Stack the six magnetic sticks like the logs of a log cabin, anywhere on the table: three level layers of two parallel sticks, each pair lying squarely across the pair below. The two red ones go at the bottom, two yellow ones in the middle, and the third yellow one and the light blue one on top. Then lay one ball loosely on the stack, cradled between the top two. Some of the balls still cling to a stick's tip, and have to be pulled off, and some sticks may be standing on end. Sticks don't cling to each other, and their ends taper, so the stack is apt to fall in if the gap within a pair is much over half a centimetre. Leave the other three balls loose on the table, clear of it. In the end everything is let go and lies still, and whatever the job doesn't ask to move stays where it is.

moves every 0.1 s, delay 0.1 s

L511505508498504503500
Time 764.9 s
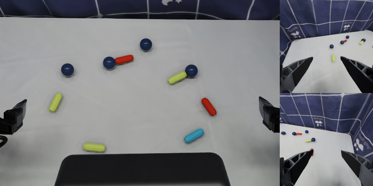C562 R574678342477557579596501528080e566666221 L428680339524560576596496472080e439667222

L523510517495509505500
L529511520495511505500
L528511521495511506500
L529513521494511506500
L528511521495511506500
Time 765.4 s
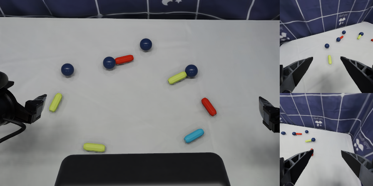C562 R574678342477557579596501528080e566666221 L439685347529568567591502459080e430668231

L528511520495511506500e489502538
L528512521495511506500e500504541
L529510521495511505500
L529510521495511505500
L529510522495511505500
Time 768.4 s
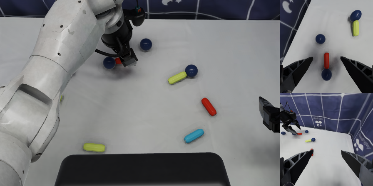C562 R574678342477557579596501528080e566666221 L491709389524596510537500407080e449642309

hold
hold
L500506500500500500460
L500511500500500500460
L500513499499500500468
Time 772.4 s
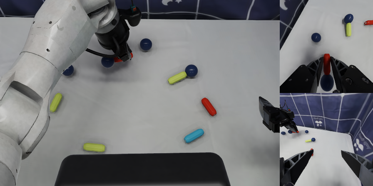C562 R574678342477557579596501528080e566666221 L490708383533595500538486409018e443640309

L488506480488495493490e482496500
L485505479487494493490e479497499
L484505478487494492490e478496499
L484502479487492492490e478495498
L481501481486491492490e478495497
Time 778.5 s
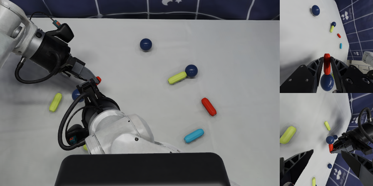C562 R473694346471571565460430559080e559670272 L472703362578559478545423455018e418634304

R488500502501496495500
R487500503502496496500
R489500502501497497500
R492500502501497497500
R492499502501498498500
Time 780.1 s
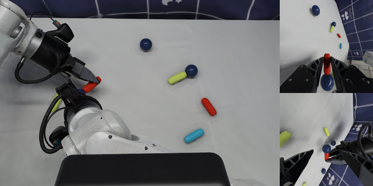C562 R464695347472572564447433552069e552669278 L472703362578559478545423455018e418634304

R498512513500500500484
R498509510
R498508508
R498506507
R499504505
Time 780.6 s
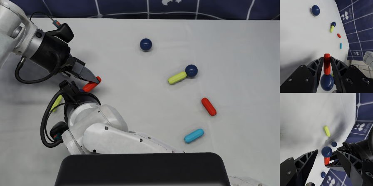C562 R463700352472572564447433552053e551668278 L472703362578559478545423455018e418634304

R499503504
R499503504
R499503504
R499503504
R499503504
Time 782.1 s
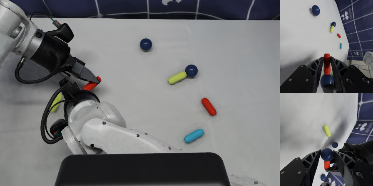C562 R462703355472572564447433552034e549668279 L472703362578559478545423455018e418634304

R496500496
R492500492499500499490
R493502489492498497490
R495503487485496495490
R499502493484497494490
R497502494485497495490
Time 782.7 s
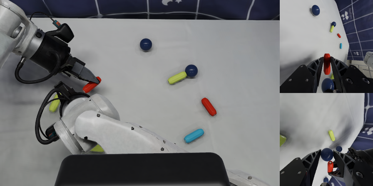C562 R461704349475582552442445560034e546667282 L472703362578559478545423455018e418634304

R497505494485497495490
R498506494484497494490
R498509494484497494490
R498509495485497495490e487483522
R499510496489498496490e494485519
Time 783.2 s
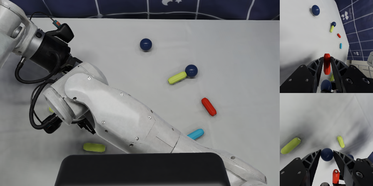C562 R460709345483595524433471568034e538662289 L472703362578559478545423455018e418634304

R501507502495499497490
R500508500497499498490
R500505499
R500504499499500499490e504493509
R500505499498500499490e505492511
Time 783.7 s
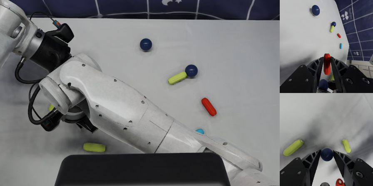C562 R460712343486598515431479569034e536658293 L472703362578559478545423455018e418634304

R504505504
R503506502499500499490
R502507499
R501505499e504493509
R500503498e504493509
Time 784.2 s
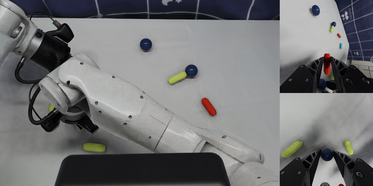C562 R460714343487598513430481569034e536656296 L472703362578559478545423455018e418634304

R505501505
R503501503
R502502501
R502502500
R502501500
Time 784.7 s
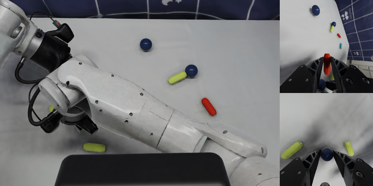C562 R460715343487598513430481569034e537654298 L472703362578559478545423455018e418634304

hold
hold
hold
R500500500499500500519
R500500500499500500519
R500500500500500499516
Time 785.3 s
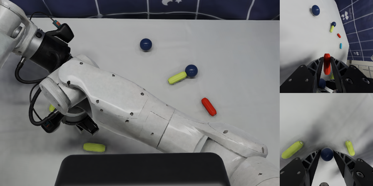C562 R461715343487598513430482569050e538654298 L472703362578559478545423455018e418634304

hold
hold
hold
hold
R500492499
R501485499
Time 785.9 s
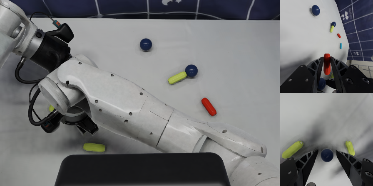C562 R461715343488599513430483569052e537654298 L472703362578559478545423455018e418634304

R501480500
R502481500e511487515
R501489501e509488513
R504494507
R502499503
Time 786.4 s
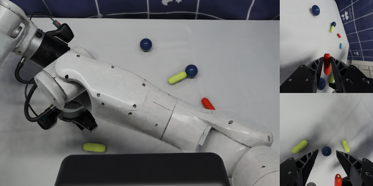C562 R461708343488598513430483569052e540650303 L472703362578559478545423455018e418634304

hold
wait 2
R499498499500498500500e502497503
R498492497502492499500e506489510
R499487496504485497500e510478519
R505486495504481495500e513467525
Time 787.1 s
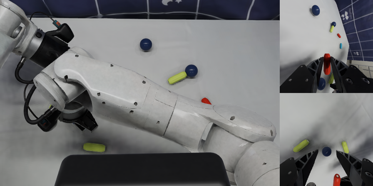C562 R460706340488599512425483563052e541647305 L472703362578559478545423455018e418634304

R516489495503480492500e515459528
R527493495502481489500e516456526
R534496497501485488500e515457521
R533497499500490490500e513463516
R524497503501494494500e509475509
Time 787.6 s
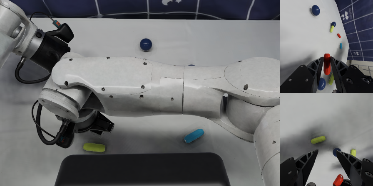C562 R472705334501600510406498535052e547630316 L472703362578559478545423455018e418634304

R511496505501498497500e504489504
R503498502
hold
hold
hold
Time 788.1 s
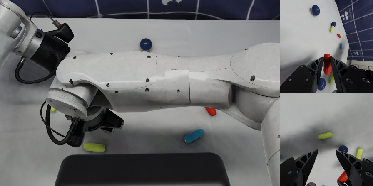C562 R475704335503599511406500534052e551624318 L472703362578559478545423455018e418634304

R508502504500501500500e506498500
R531506513499506499500e521491501
R563510526498513498500e541482501
R590509535497521498500e557473497
R607504537497527499500e567467490
R613498533498531500500e570465481
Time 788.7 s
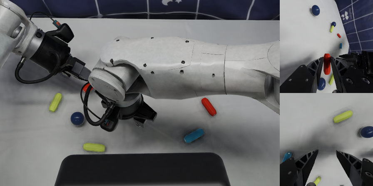C562 R499708344506600504414503552052e565617318 L472703362578559478545423455018e418634304

R608493524500532502500e567467473
R593490515501530505500e559471469
R573490508501525505500e546478470
R546492505501516503500e528487479
R519495502501507501500e512495490
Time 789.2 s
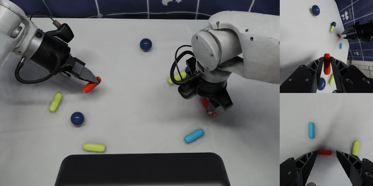C562 R542706353501600500447500585052e592605308 L472703362578559478545423455018e418634304

R504498500
hold
hold
hold
L502501499502502502490e498499500
L508504497508509506490e499495502
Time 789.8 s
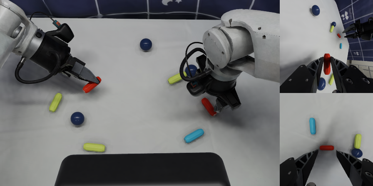C562 R545706354500600500450500587052e595604306 L472703362577560478546424454018e418634304

L516507495516519509490e501490506
L523509494522527512490e503486509
L529510493527532513490e504483511
L535508490529535511490e504480511
L536507485529537509490e504478511
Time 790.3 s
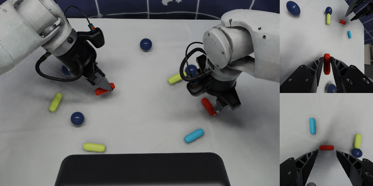C562 R545706354500600501450500587052e595604306 L481708360553581477532455416018e418628307

L537506480527536505490e503478510
L536504474523533501490e503479508
L530503470518528500490e502481506
L523501472512521499490e502485505
L514500480506513499490e501491503
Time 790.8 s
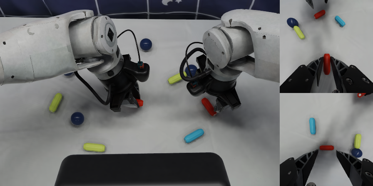C562 R545706354500600501450500587052e595604306 L499711351538592490482496402018e419619311

L505500491502505500490e500496501
L501500498
hold
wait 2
L500505499
L500509499
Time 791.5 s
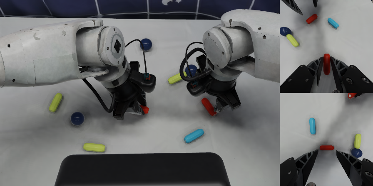C562 R545706354500600501450500587052e595604306 L501711347538592490475500403018e420617312

L499511499
L499510500
L500508500
L500507500
L499506500
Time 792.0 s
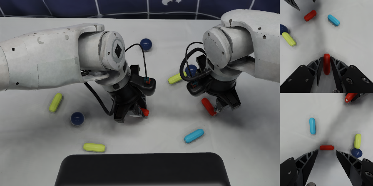C562 R545706354500600501450500587052e595604306 L501715347538592490475500403018e421619312

L499506500
L499506500
L500505499
L500504499
L500502500
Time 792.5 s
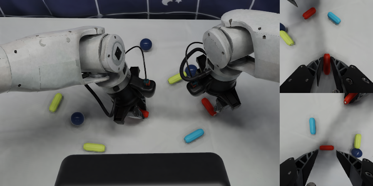C562 R545706354500600501450500587052e595604306 L501717347538592490475500403018e421620312

hold
hold
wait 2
L499501499500500500540
L499501499500500500540
L500500500500500500540
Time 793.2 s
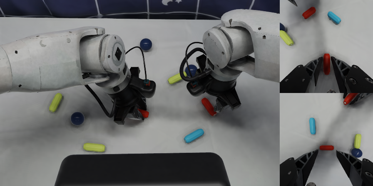C562 R545706354500600501450500587052e595604306 L501717347538592490475500403034e421620312

L500500500500500500527
L500500500500500500513
L500500500500500500506
hold
hold
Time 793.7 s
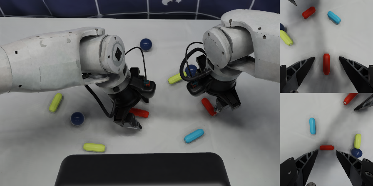C562 R545706354500600501450500587052e595604306 L501717347538592490475500403071e421619312

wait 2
L500486500
L500471500
L487462511
L473462521
L463465527
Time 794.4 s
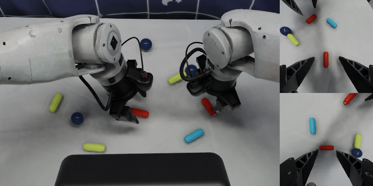C562 R545706354500600501450500587052e595604306 L497707348537592489474499403071e417615311

L463467528
L461468529
L461468529
L460468528
L461468528
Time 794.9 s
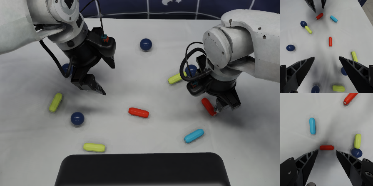C562 R545706354500600501450500587052e595604306 L478692359537592488474499404071e409605308

L461468529
L461468529
L460468528
L461468528
L477480519
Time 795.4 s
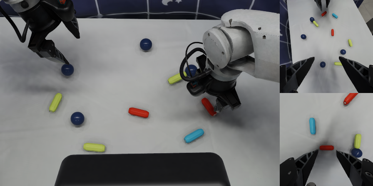C562 R545706354500600501450500587052e595604306 L458677371537592489474499404071e407600306

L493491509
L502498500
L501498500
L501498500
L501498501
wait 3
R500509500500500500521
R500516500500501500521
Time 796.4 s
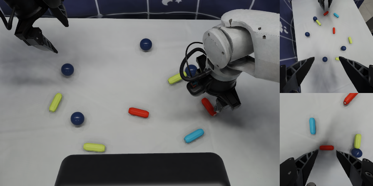C562 R545706354500600501451499587056e594604306 L454673374537592490475500403071e407598306

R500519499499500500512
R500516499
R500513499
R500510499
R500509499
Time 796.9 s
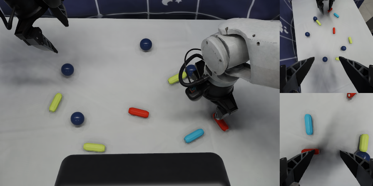C562 R545713354500600501451499587072e593607307 L454673374537592490475500403071e407598306

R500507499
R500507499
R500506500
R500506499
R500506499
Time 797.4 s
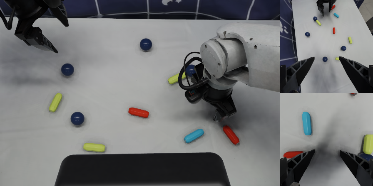C562 R545716354500600501451499587072e592609308 L454673374537592490475500403071e407598306

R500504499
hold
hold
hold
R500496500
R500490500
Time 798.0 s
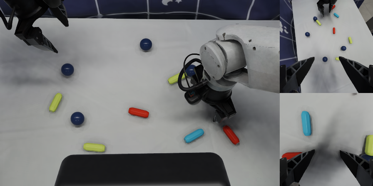C562 R545717354500600500451500587072e592609308 L454673374537592490475500403071e407598306

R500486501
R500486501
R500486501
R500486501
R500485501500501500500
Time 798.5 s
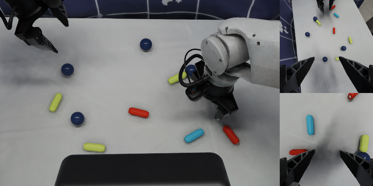C562 R545711354500600500450500587072e593606307 L454673374537592490475500403071e407598306

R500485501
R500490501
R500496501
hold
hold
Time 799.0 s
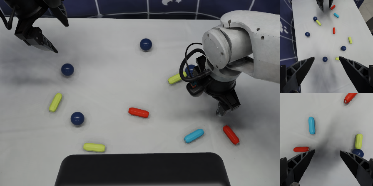C562 R545707354500600500451500587072e595604306 L454673374537592490475500403071e407598306

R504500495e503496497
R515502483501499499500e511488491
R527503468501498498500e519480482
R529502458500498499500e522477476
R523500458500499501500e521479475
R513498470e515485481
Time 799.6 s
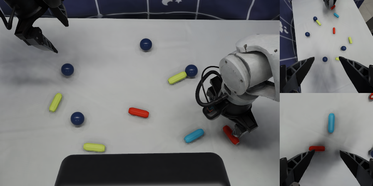C562 R555710338502600500448501585072e601598300 L454673374537592490475500403071e407598306

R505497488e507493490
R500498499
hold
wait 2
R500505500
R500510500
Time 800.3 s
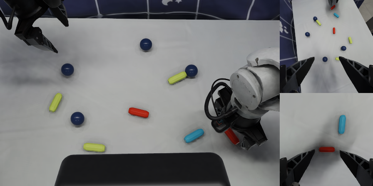C562 R557710335501600501448500586072e603595297 L454673374537592490475500403071e407598306

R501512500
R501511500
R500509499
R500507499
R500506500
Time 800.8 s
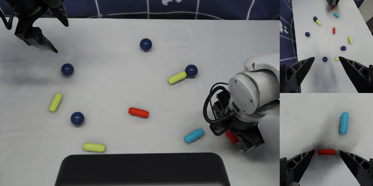C562 R557714335501600500448500586072e602597298 L454673374537592490475500403071e407598306

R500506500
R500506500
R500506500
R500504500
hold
